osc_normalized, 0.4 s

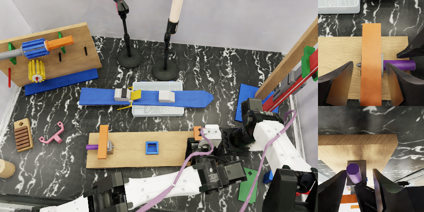R 301 -226 59, -4 27 -96, -99 -13 1, 42. L 294 -163 82, 86 13 -49, 12 -99 -5, 51. Camera 57 -41 893, 41 3 -91, 10 -100 1

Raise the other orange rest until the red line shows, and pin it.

[0.003, -0.001, -0.001, 0.000, 0.000, 0.000, 0.09, 0.000, 0.000, 0.000, -0.004, 0.000, 0.006, -0.14]
